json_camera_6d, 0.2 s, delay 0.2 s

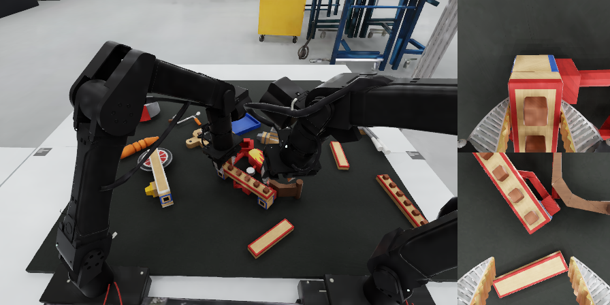R 114 55 558, -15 53 83, 98 -5 20, 53. L -8 39 726, 9 72 69, 69 -55 48, 31. Camera 566, -1 -75 -66
{"right": {"position": [0.114, 0.055, 0.558], "rotation": [-0.151, -0.845, 0.512, 0.977, -0.050, 0.205], "gripper": 0.053}, "left": {"position": [-0.008, 0.039, 0.726], "rotation": [-0.721, -0.432, 0.542, 0.687, -0.547, 0.478], "gripper": 0.031}}

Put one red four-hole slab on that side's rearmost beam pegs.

{"right": {"position": [0.176, 0.025, 0.619], "rotation": [-0.112, -0.815, 0.568, 0.992, -0.060, 0.108], "gripper": 0.053}, "left": {"position": [-0.010, 0.031, 0.716], "rotation": [-0.720, -0.433, 0.542, 0.689, -0.541, 0.483], "gripper": 0.048}}
